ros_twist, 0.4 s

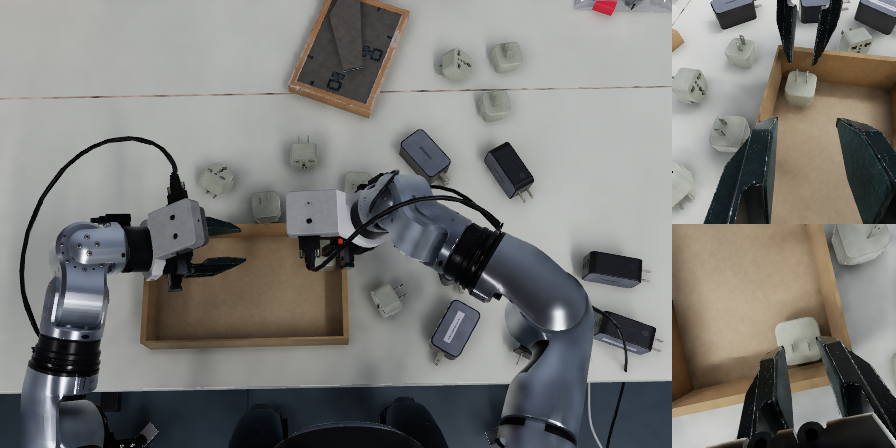R 311 17 69, 0 48 -88, 100 2 2, 20. L 295 123 119, 17 -84 -51, -98 -18 -4, 32. Camera 54 11 917, 31 -1 -95, -2 -100 0

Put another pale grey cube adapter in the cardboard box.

right_twist: {linear: {x: -0.033, y: -0.054, z: 0.030}, angular: {x: -0.10, y: -0.02, z: 0.28}}
right_gripper: {position: 0.020}
left_twist: {linear: {x: 0.026, y: -0.012, z: -0.016}, angular: {x: 0.41, y: -0.28, z: -0.49}}
left_gripper: {position: 0.032}
